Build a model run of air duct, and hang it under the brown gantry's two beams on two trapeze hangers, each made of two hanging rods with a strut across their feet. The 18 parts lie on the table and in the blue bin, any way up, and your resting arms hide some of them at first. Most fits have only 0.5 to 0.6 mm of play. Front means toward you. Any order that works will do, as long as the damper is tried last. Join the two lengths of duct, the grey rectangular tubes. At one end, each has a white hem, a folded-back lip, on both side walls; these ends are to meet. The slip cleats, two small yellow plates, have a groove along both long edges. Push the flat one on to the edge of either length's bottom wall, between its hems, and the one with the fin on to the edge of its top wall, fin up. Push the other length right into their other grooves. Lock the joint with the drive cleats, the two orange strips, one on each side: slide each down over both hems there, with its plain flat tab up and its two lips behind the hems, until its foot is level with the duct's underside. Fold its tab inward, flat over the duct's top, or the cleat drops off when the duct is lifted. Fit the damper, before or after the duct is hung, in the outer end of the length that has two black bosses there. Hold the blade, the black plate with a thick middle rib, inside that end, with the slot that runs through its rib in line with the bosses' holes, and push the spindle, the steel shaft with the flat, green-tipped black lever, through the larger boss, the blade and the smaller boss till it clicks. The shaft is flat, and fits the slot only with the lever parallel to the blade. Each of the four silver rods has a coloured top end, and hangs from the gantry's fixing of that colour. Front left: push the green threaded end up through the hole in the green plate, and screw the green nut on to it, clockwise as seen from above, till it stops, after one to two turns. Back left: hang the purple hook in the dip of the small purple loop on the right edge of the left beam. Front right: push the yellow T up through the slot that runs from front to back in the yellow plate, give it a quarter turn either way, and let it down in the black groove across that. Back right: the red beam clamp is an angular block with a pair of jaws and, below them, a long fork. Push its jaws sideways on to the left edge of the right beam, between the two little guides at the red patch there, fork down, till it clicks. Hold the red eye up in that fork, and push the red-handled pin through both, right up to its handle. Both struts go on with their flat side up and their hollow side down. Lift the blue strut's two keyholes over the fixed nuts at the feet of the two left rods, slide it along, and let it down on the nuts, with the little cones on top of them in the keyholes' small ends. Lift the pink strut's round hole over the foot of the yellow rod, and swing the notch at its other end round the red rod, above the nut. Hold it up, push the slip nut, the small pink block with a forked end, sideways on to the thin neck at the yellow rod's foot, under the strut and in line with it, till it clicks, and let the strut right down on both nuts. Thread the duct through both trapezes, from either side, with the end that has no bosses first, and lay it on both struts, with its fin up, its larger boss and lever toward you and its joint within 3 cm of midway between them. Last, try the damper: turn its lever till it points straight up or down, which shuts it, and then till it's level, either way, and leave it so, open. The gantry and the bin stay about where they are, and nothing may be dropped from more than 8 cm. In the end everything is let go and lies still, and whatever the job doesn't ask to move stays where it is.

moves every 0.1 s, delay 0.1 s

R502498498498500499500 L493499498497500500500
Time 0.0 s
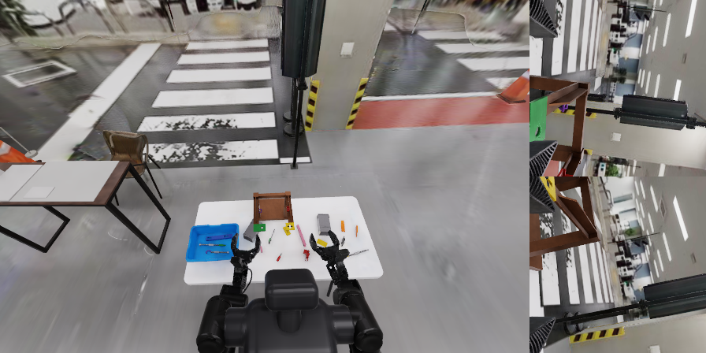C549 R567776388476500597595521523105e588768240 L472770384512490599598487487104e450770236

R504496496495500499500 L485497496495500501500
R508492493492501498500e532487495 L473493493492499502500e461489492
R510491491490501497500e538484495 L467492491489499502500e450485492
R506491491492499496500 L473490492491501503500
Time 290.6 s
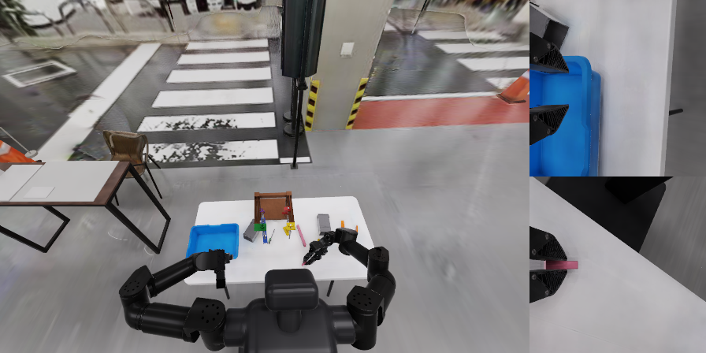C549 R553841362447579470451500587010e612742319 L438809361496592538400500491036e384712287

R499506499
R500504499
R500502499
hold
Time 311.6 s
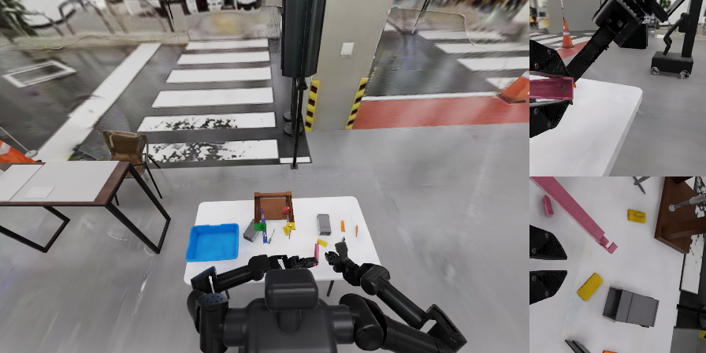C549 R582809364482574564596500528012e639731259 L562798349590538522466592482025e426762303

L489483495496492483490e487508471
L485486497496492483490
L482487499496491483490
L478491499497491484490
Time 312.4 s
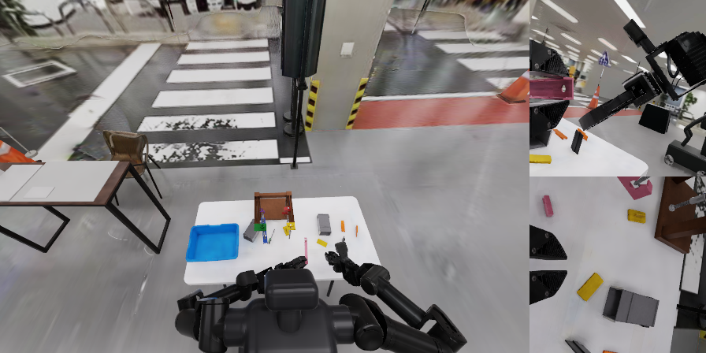C549 R582809364482574564596500528012e639731259 L544789349589494546519595475025e416764283

L464506501499489487490
L475506501499493492490
L476509500499493493490
L469507501500491490490
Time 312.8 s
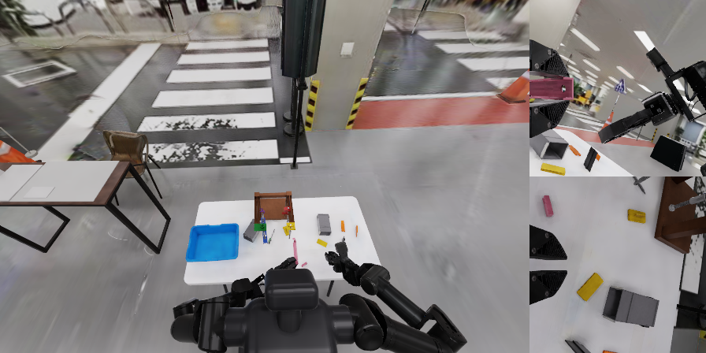C549 R582809364482574564596500528012e639731259 L532790350580481556536591479025e414764277

L470512500500492492490
L471513500500492492490
L468514500501492491490
L473515499500493493490
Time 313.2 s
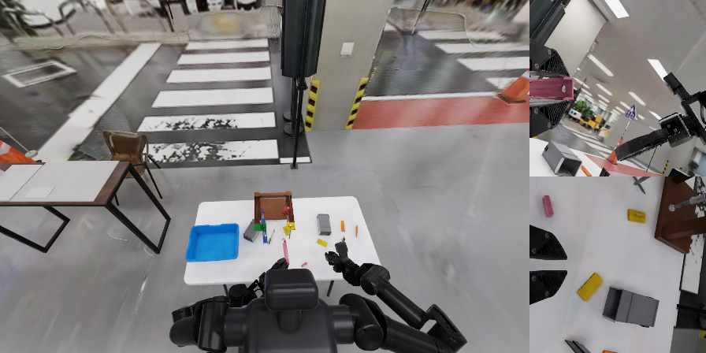C549 R582809364482574564596500528012e638731259 L519794349570470565550585485025e414764273

R496496498501504500528 L480513500500495496490e506505491
R491493495502507500528 L485510499500496496490e507505492
R482489493502508501521 L490506500500497497490
R483488493502509501507 L498502500
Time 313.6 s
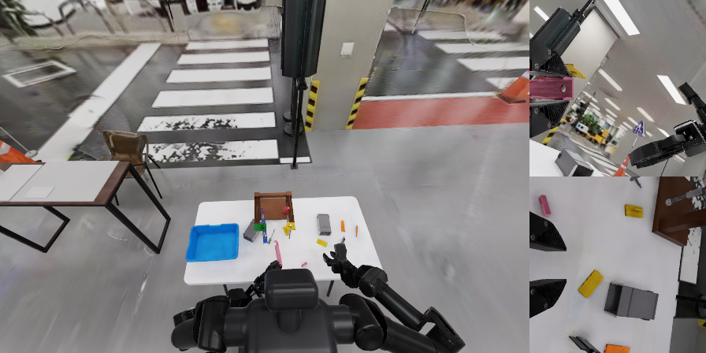C549 R580807363489573567598499518038e637734257 L512799349565467569555582488025e416765271

R484489494502507502500 L501499501
R487492495502505502500
R490493497502505501500
R491494498501504500500
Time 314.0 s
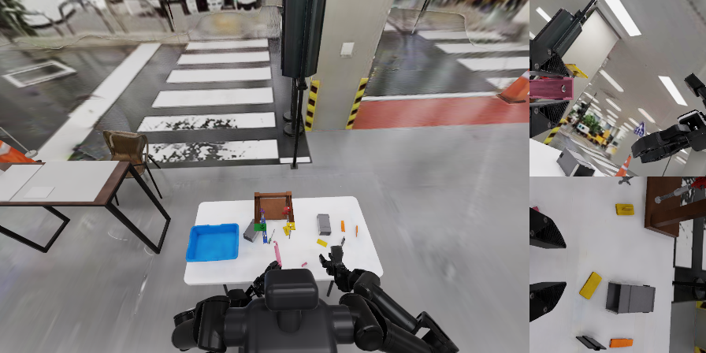C549 R576804360495572569600499508039e633739254 L512799349564466569556582488025e416766271

R491494498501503501500
R492494498501503501500
R492494498501504500500
R493495499
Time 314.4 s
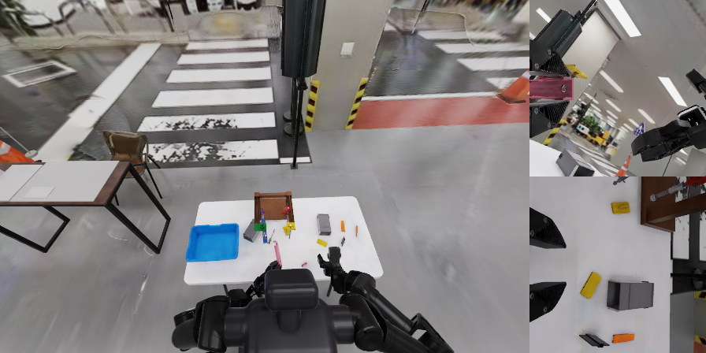C549 R574802360498571570600499503039e631742254 L513799349564466569556582488025e416766271

R494497499
R498499500
R498499500
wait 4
R495499499500501503500
R489499498500501506500
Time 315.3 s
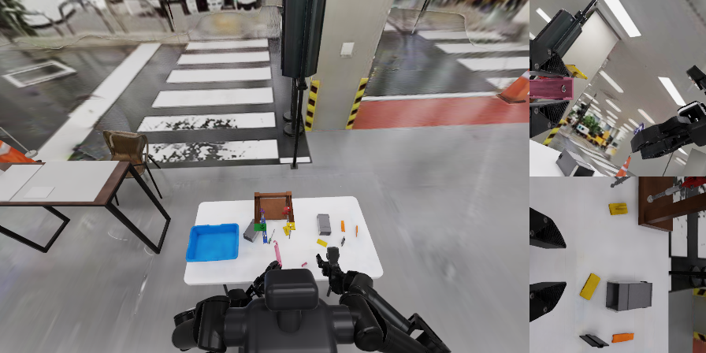C549 R572801359498571571600501502039e629744253 L513799349564466569556582488025e416766271

R479498497500502511500
R471498496500502514500
R465497495499502517500
R464497494499503518500
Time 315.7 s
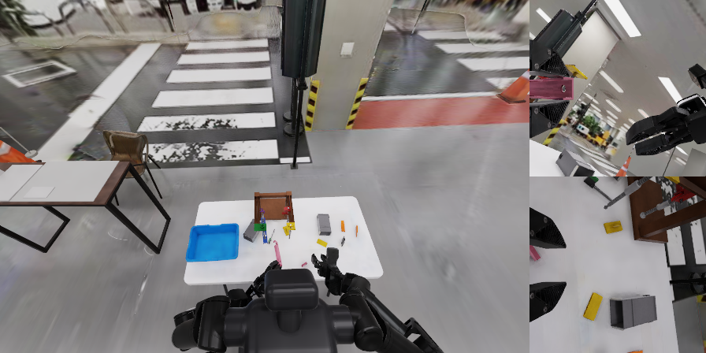C549 R563800358489570571599516500039e626747250 L513799349564466569556582488025e416766271

R479498497500502511500
R478499496499501511500
R470497497500502515500
R479500497500502510500
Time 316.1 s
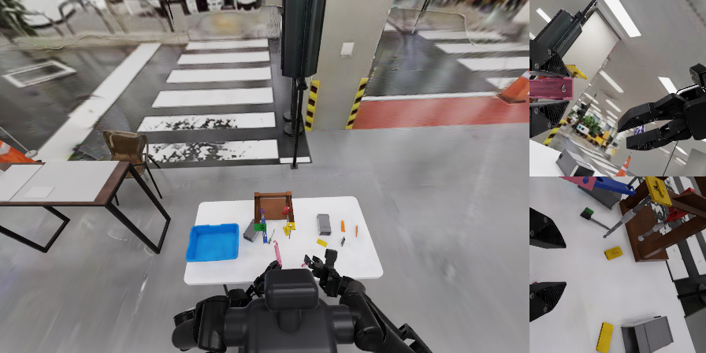C549 R550798357475566571592539497039e621752246 L513799349564466569556582488025e416766271

R479501496499502510500
R471499496499503515500
R479500496499502511500
R479501496499502510500
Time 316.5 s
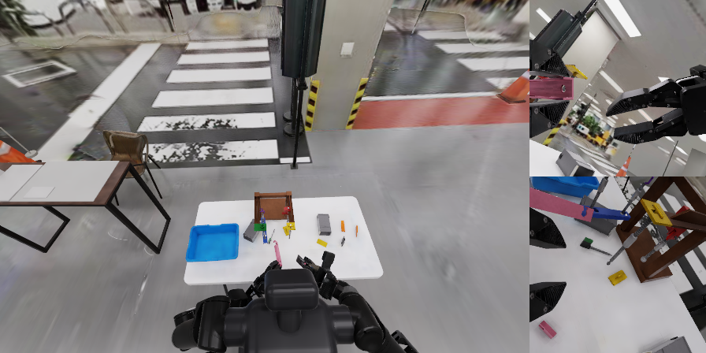C549 R541798355467562571585553494039e614756243 L513799349564466569556582488025e416766271

R471498497499502515500
R478501496499501511500
R482501497499502509500
R478500497499502512500
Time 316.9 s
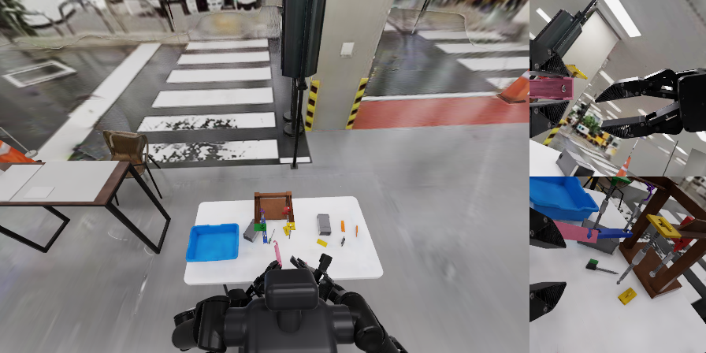C549 R531796354459556571575566492039e608758239 L513799349564466569556582488025e416766271

R477500495499502511500
R483502496499502509500
R484501497499501508500
R488502498499501506500
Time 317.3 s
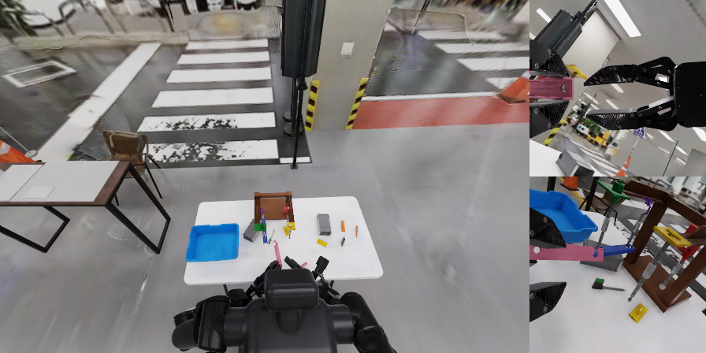C549 R523796353452551572564576490039e603760237 L513799349564466569556582488026e416766271

R490501498499501505500
R492501499500501504500
R494501499500501503500
R495502498499501503500
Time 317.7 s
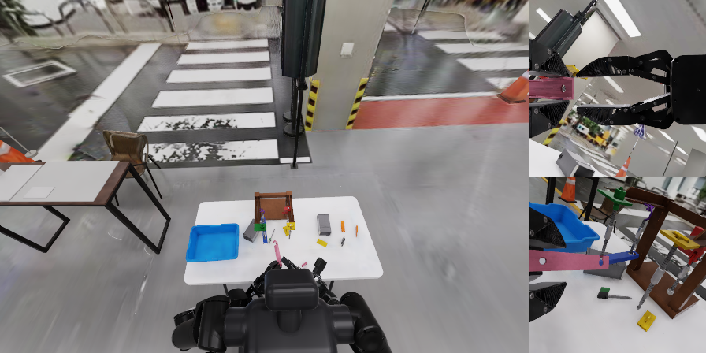C549 R519795352450548572560580489039e600761236 L513799349564466569556582488026e416766271

R494502499499501503500
R494502499499501504500
R495501499500500503500
R498502499
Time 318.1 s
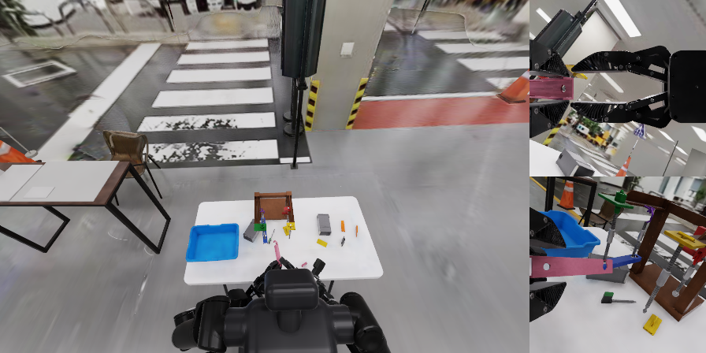C549 R517795352448546572556582488039e599761235 L513799349564466569556582488026e416766271

R500502499
R501502500
R501502500
R501502500
R501502500
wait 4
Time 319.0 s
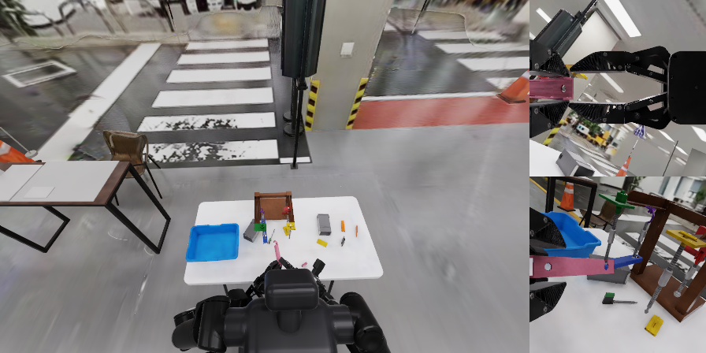C549 R517796352448546572556582488039e598762235 L513799349564466569556582488026e416766271

R499502502
R498503505
R495504510
R493505511
R495504508
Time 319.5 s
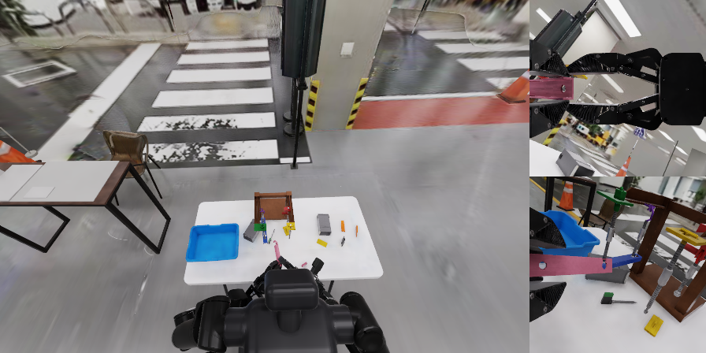C549 R515797355448546572555582488039e597763237 L513799349564466569556582488026e416766271

R496504506
R495504506
R495504506
R496503506
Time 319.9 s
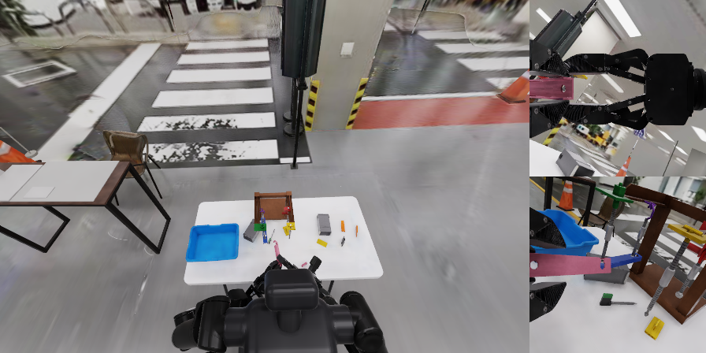C549 R514799357448546572555582488039e595766240 L513799349564466569556582488026e416766271

R497502504
R497502504
R496503504e503503510
R497502504e505502509
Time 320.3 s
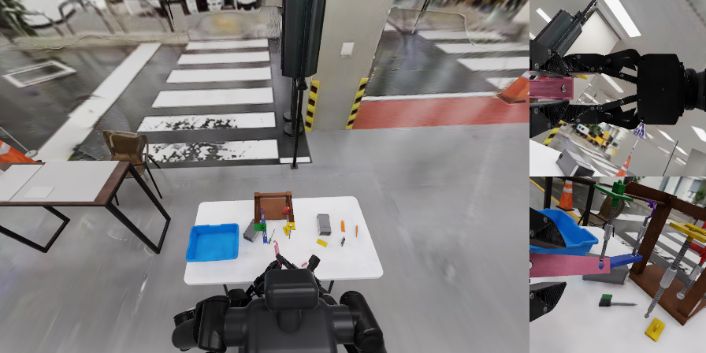C549 R513800358448546572555582488039e594767241 L513799349564466569556582488026e416766271

R498501502500500499461
R500500500500500499461
R500500500500500500471
R500499500500500500475
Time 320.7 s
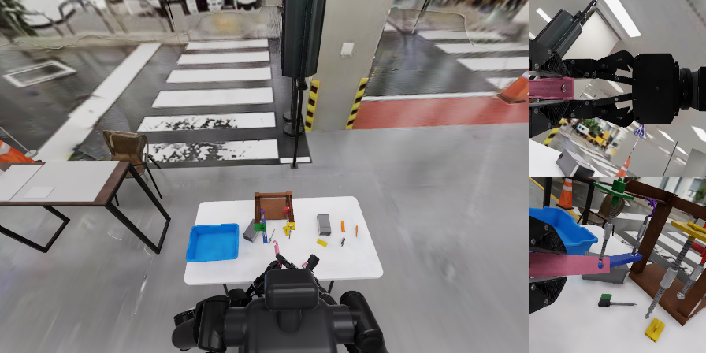C549 R512800359449546572556582488026e595767243 L513799349564466569556582488025e416766271

R500499500500500500475
R500499500500500500475
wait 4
R506499499
R512498498
R525496496 L498500501500499501514
R536495496 L496501503500498501512
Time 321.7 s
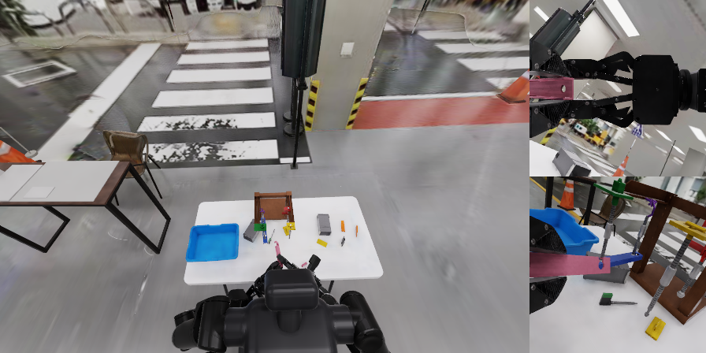C549 R514800358447546571555583488026e597766242 L514798348565466567556582487026e416766271

R533498500 L491503507500497501510
R529499497 L495503499
R531495494 L496503495
R534497495 L496504494
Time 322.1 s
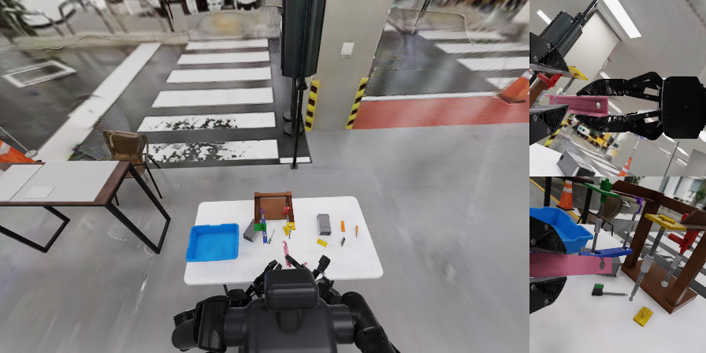C549 R526798356448546572555582488026e606759239 L512798349564466569556582489036e416766270

R533497495 L493506489
R536496494 L490509484499501500500
R527497496 L492508487
R519499497 L499510491494502500492
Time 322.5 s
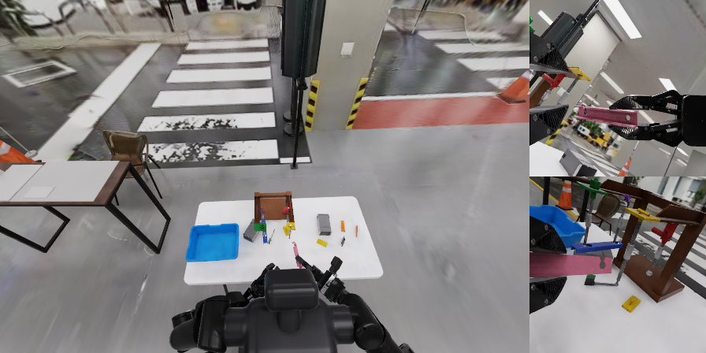C549 R539796354448546572556582488026e615751236 L508801345564466569556582489036e415765269

R515498497 L503513493491503499492
R511499499 L511516497486504497493
R505500500 L517519502483504497500
L522516505483505496500
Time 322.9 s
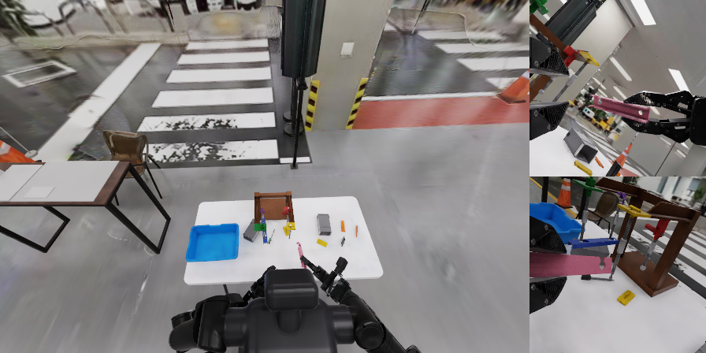C549 R544796354449546572556582488026e618747235 L511807345566477572558576471028e415765269

L522517505482505496500
L522517506482505497500
L522516504482505497500
L522516505483505496500
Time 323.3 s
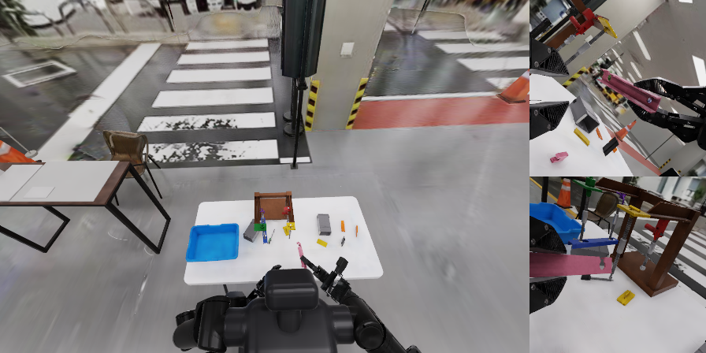C549 R544796354448546572556582488026e618747235 L518814348570491571559564450028e418767271

L523516505483505496500
L522517505482505497500
L522517505482506496500
L522517505482505496500
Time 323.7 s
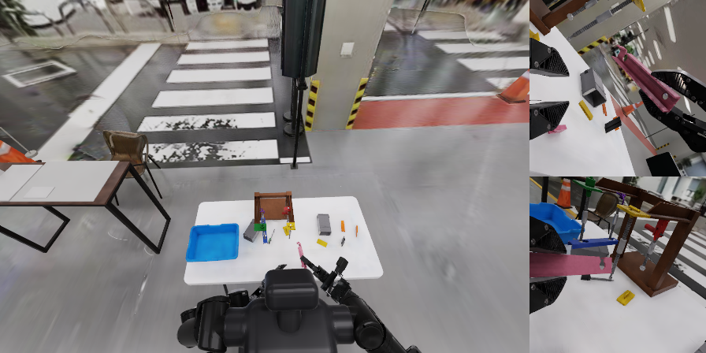C549 R544795354448546572556582488026e618747235 L528822351575507566558542430028e422769274

L522517505483505497500
L522516504483505497500
L519514504485504497500
L514510503489503498500
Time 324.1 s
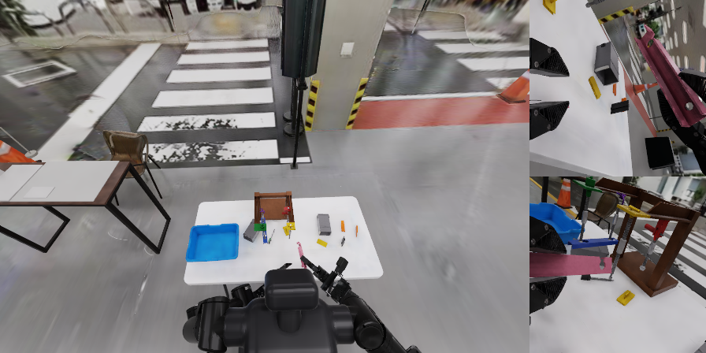C549 R544795354448546572556582488026e618747235 L535828353579517559555522420028e426771277

L511509501492503499500
L510508501492503499500
L510507501493502499500e509504500
L509506501495502499500e508503499
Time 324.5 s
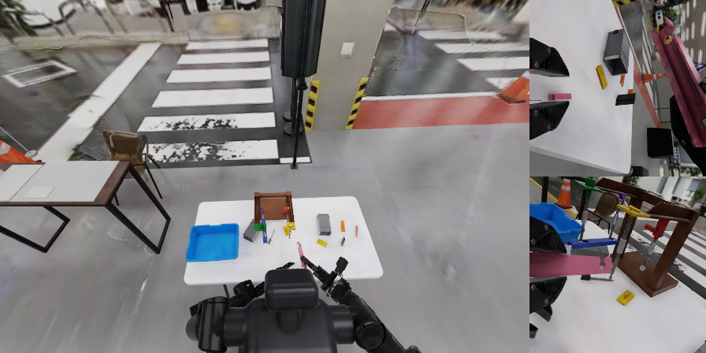C549 R544796354448546572556582488026e618747235 L539832355582523553552510415028e429772279

L507506500495501499500
L503504500496501500500
L505502500496501499500
L507502501496502499500
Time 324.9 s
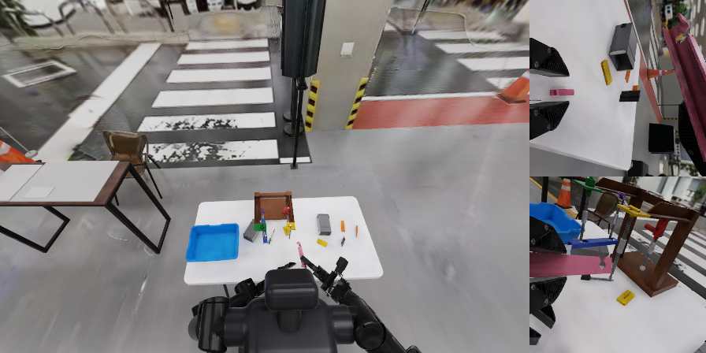C549 R544796354448546572556582488026e618747235 L541834355583525550551504414028e431772280

L507504500496502499500
L504502500
L502501499
hold
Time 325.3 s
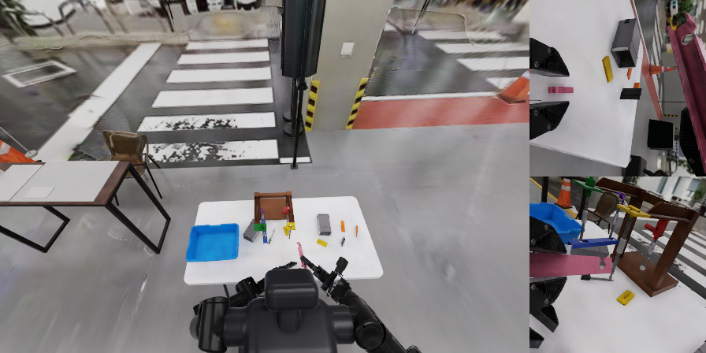C549 R544796354448546572556582488026e619747235 L542834356584526548550501413028e432773281

L501500499
L502500498
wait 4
R502501500500500498490 L493498501499499500500
R505501501500499495490 L484496503
R508501502500498491490 L472494506498497500500
R510500503501498489490 L466493507498497499500
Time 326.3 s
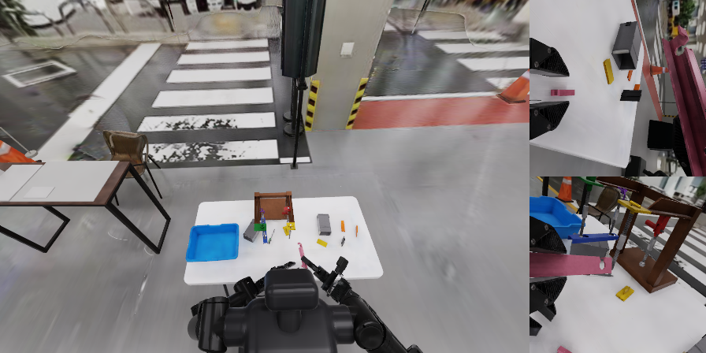C549 R546797354451549572560579488026e620746236 L538833356583526549551499414028e429772280

R509498503501498491490 L468492506498498499500
R509499502501498491490 L467492506498498500500
R510500503501498489490 L466491505498497500500
R510500503501498488490 L463492505498497499500
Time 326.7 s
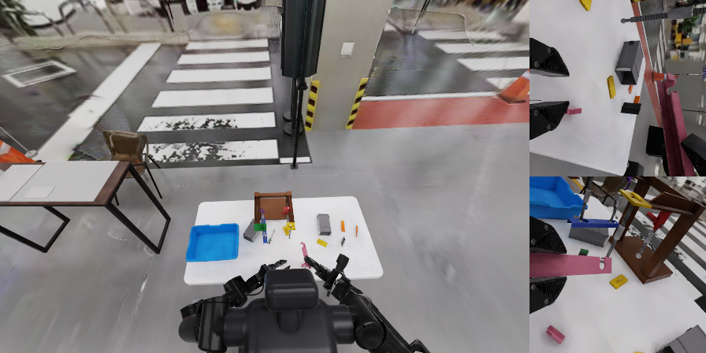C549 R551798355457556571572569490026e623744238 L525830358582527551554496416028e420768278

R505497503501499493490 L478495503
R506498503501499493490 L477494504
R509500502501498490490 L471490503500499500500
R511499503501498489490 L461491506500498501500
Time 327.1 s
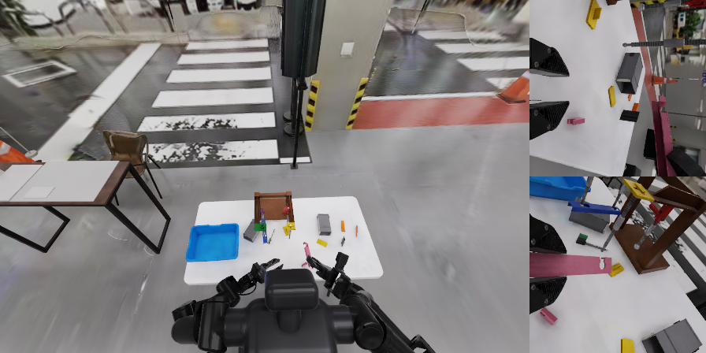C549 R555799355463561570581559492026e625743240 L514828359581527552556494417028e414764276

R506498502501499493490 L478493503e489492492
R506498503501499493490 L478493502500499500500e490492492
R508500502500498490490 L471490502
R510500503501498489490 L462489504
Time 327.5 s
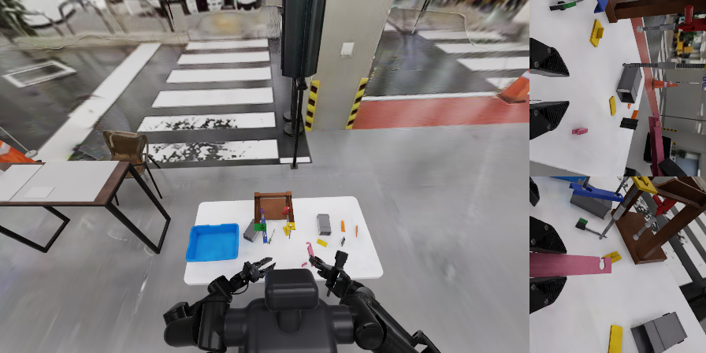C549 R559799356470565570588548493026e627742243 L503824360580527553557493418028e408759274

R505499503501498494490 L477492503
R505500502500498493490 L479491502
R509500502501498490490 L472488501
R510499503501498489490 L463487504
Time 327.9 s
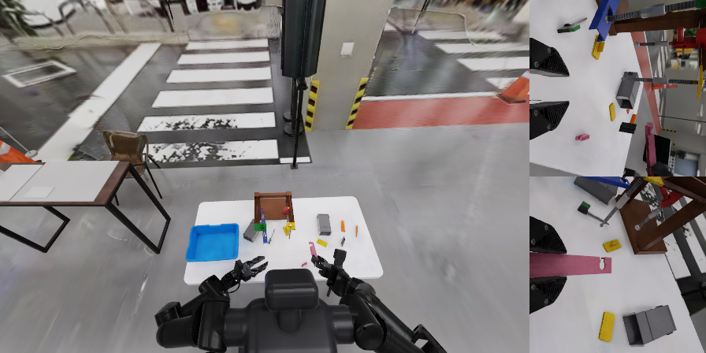C549 R563800357478568570594534496026e629741247 L491820361580527553557493418028e401753272

R505500501500499493490 L478492502
R505499503501499493490 L479490501502500500500
R508500502501498490490 L473485500502501500500
R509500503501497489490 L464485503502501502500
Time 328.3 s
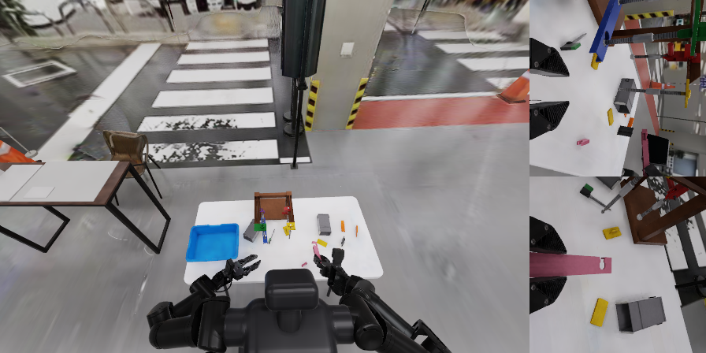C549 R567801358485570570597523497026e631741250 L482816361580526553557494418028e397748272

R505499502501498494490 L478490502
R504499501500499495490 L483490500502502501500
R506500501500499493490 L482488499502503500500
R504499502501499494490 L478489502502502501500
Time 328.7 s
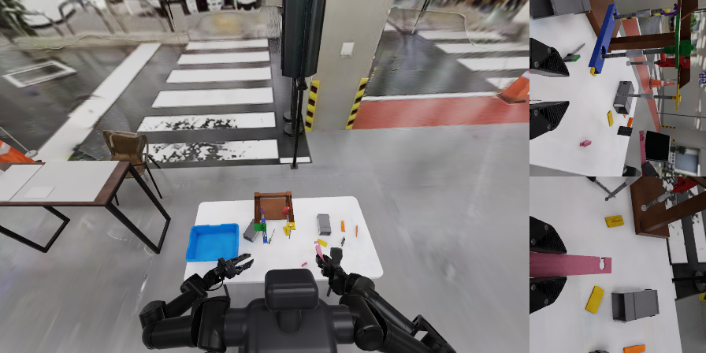C549 R570801358492571570599512500026e632740252 L473811361581526552554497416028e393742271

R503499502501499495490 L482493501
R502500501500499496490 L486494501501501501500
R501499501500499497490 L490495501
R501499501 L491496501501501501500
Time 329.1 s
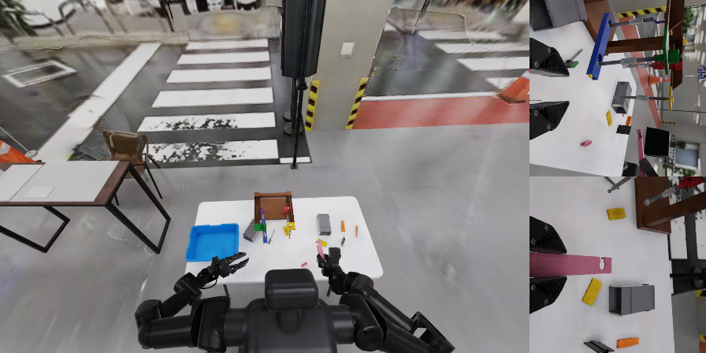C549 R572801359496571570600505501026e633740255 L467808361582526550552499415028e390738272

R501499501501499498490 L491496501
R502499501501499497490 L491496501501501501500
R501500500 L491496501
R501500500500500498490 L491496501501501500500
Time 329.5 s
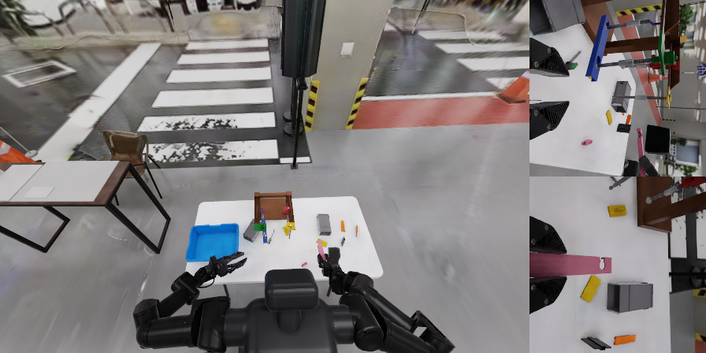C549 R573801359497571571600502502026e633740255 L465806361583526549551500414028e390736272

R501500500 L493497501
L495499501
L497499501
L497500501
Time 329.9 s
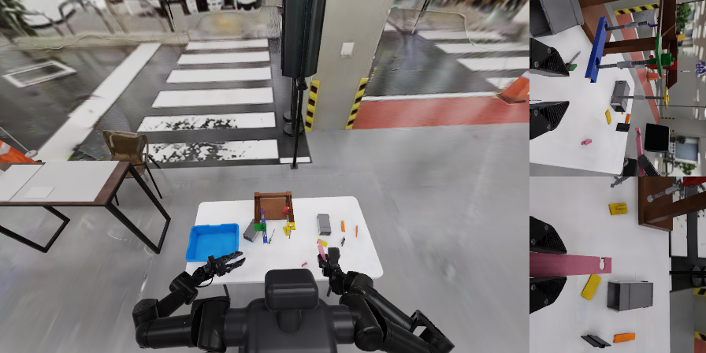C549 R573801359499571571600500502026e633740256 L463805361584525549550500414028e389735272

L498500501
L498500501
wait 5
R505501503 L506497500499500502500
R511503506 L512494500498500504500
R522506510 L527488497497502506500
R529508512500500499490 L535486497496502507500
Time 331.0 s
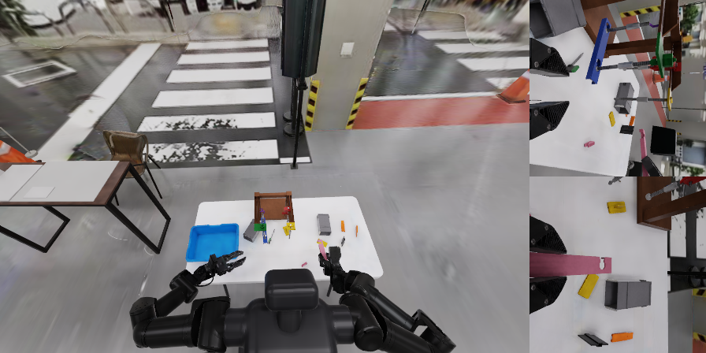C549 R576802361497570571600501503026e634738256 L467804362581532549551500414028e388731273

R526507511 L532486496497502505500
R527506509 L532489497497501506500
R530506510 L535493497496501508500
R533506510 L539489497496502508500
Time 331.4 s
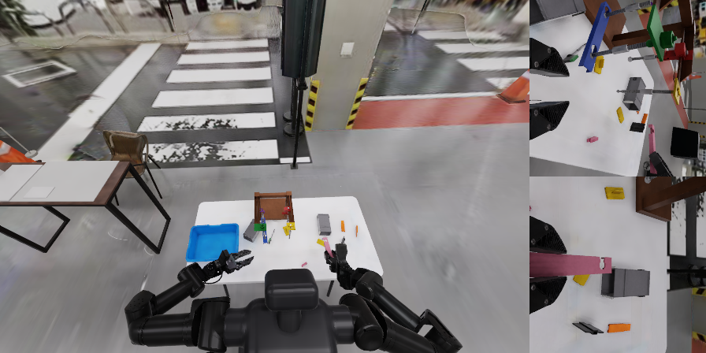C549 R585804365498570571600500503026e636735256 L477802361578542546551500414028e386727274

R532505508 L539492498496501508500
R531504507 L541493498496501507500
R529503506 L540494498496502507500
R522502504 L539497499497502507500
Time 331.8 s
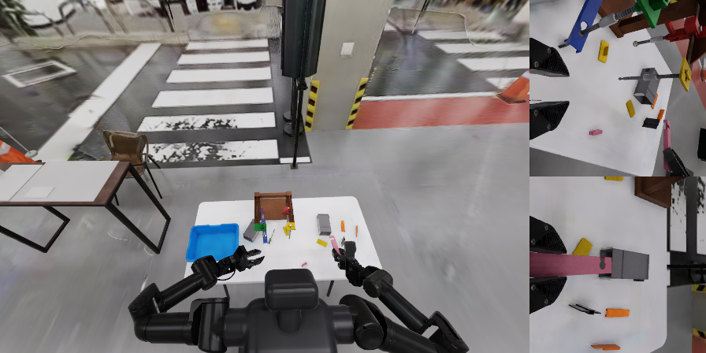C549 R598806369498570571600500503026e638731255 L493801361571557542551500414028e390734280

R517501502 L540500499497501508500
R513501502 L539502497496501507500
R509501501 L538503498496501507500
R504502500 L537508499496501508500e540535529
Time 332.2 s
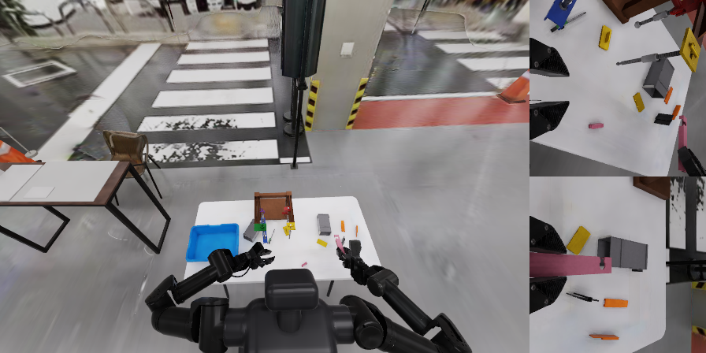C549 R602806370498570571600500503026e638730254 L507804361563568538551501414028e400746290

R502502499 L536509498496501507500e542532527
L533511500496500507500
L533515500496501508500
L533515499496501507500
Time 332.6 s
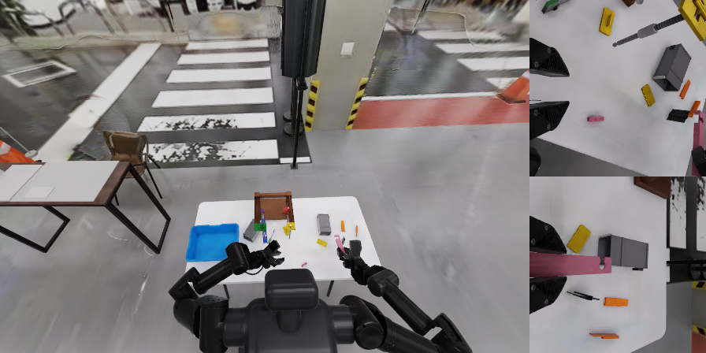C549 R602806370498570571600500503026e638730254 L520809361555576533550501414028e417757301

L531517498496501507500
L530520498495500508500
L530520498495500507500
L529521498496501507500e538500520
